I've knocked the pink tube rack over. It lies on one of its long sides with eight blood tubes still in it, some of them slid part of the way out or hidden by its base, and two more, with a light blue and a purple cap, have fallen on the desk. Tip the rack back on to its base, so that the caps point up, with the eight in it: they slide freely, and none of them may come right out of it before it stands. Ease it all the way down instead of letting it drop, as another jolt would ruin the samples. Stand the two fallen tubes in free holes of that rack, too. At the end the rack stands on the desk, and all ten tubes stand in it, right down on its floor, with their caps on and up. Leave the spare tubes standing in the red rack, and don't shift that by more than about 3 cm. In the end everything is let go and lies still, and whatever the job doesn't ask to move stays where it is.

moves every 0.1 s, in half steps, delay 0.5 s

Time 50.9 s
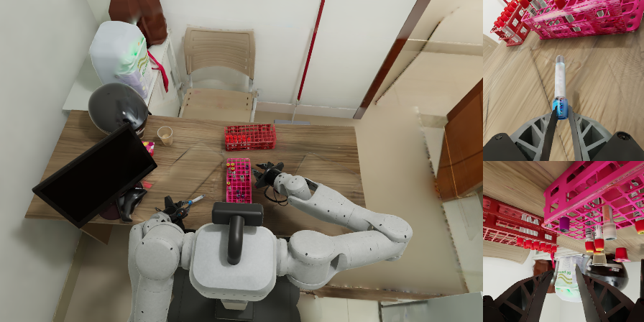C561 R523778397445552566425504434029e619723306 L455800364545561565532557425015e436752244

L527472513533548529490
L532470514533550529490
L533468515534552528490
L533468515534552528490e427488555
L533468515534550528490e417478560
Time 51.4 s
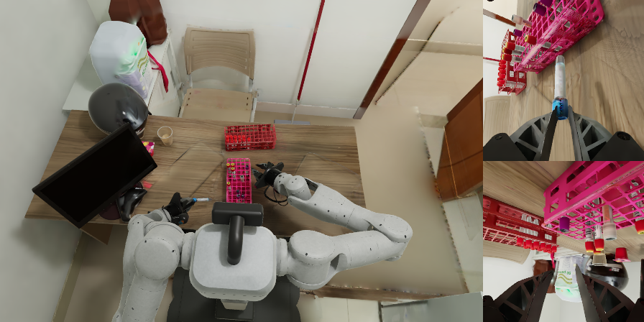C561 R523778397445552566425504434029e619723306 L461795366556555561482581444015e425751248

L536472507534552528490
L538472508534552528490
L538474508535552526490e427464576
L538472508538552526490e416442586
L536482500536552529490
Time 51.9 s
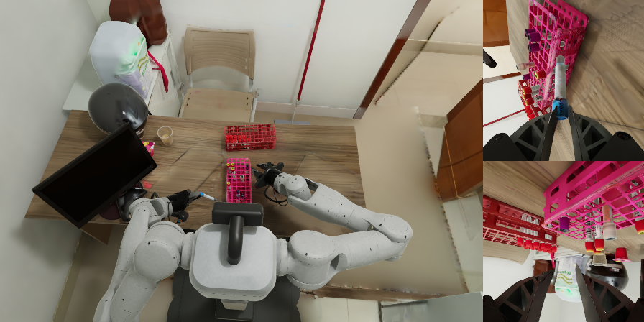C561 R523778397445552566425504434029e619723306 L470787369568554549444582488015e412750260

L540482501535552526490
L542480502538552526490e441418602
L539482502539552524490e449408605
L537488496537554527490
L538486501538550526490
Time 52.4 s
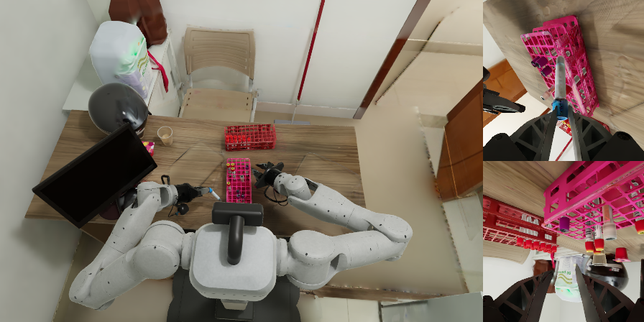C561 R523778397445552566425504434029e619723306 L479781371574558534433562542015e396741278

L539482507539546521490
L539482507537544517490e513512559
L533488505529536514490e513508549
L527492506524528511490
L518500505516518506490
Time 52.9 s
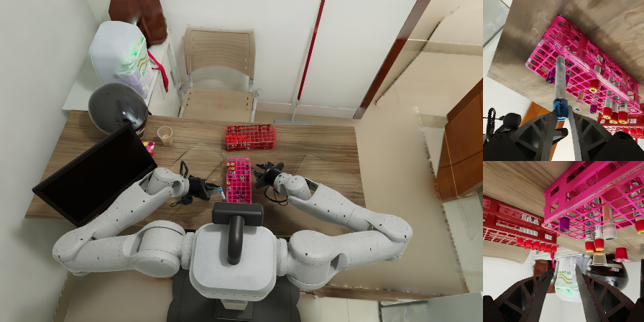C561 R523778397445552566425504434029e619723306 L490778369573565519454527585015e387729300

L512506503508510503490
L504506501
hold
hold
hold
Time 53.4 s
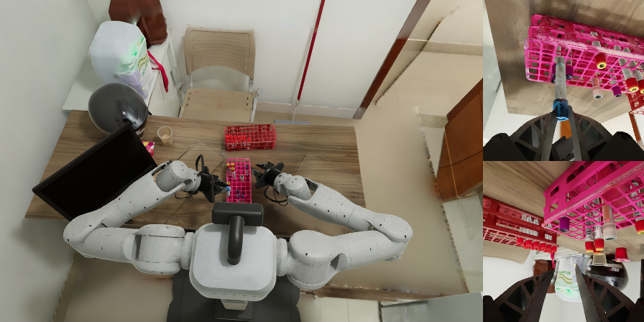C561 R523778397445552566425504434029e619723306 L497776370570570514480501598015e390732311

L497508498501500498490
L493516496502500494490
L492524497
L494526498
L498528499
L501536498
